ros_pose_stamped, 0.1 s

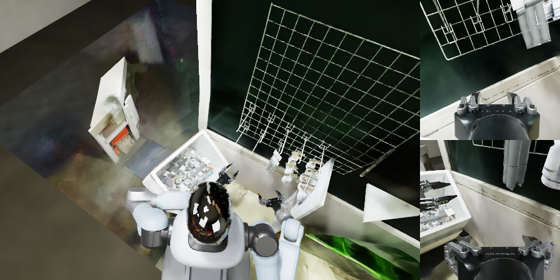R 300 -325 556, 78 23 -58, 27 -96 -2, 104. L 436 -136 566, 78 -61 -14, -62 -70 -36, 57. Camera -115 -4 1821, 51 2 -86, 7 -100 1
right_pose: {position: {x: 0.2997, y: -0.3252, z: 0.5558}, orientation: {x: -0.881, y: -0.115, z: -0.453, w: 0.071}}
right_gripper: {position: 0.1036}
left_pose: {position: {x: 0.4364, y: -0.1363, z: 0.5658}, orientation: {x: 0.655, y: -0.372, z: 0.650, w: 0.098}}
left_gripper: {position: 0.0565}

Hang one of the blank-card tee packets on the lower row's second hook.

left_pose: {position: {x: 0.4464, y: -0.1196, z: 0.5550}, orientation: {x: 0.678, y: -0.374, z: 0.627, w: 0.090}}
left_gripper: {position: 0.0566}
